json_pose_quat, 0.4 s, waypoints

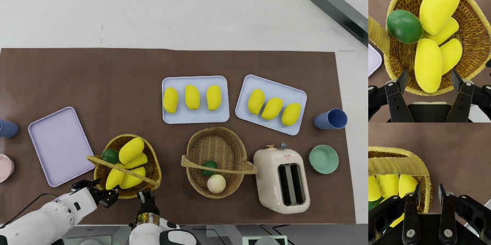R 302 107 103, 31 11 -94, -87 -37 -33, 36. L 345 252 125, 25 -26 -93, -31 -93 18, 74. Camera 454 -4 851, 16 -2 -99, 0 -100 2
{"right": {"position": [0.302, 0.107, 0.103], "rotation": [0.135, -0.823, 0.543, -0.100], "gripper": 0.036}, "left": {"position": [0.345, 0.252, 0.125], "rotation": [0.111, 0.973, -0.144, 0.143], "gripper": 0.074}}

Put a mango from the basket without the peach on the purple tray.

{"right": {"position": [0.312, 0.116, 0.076], "rotation": [0.142, -0.822, 0.543, -0.093]}, "left": {"rotation": [0.111, 0.973, -0.144, 0.142], "gripper": 0.075}}
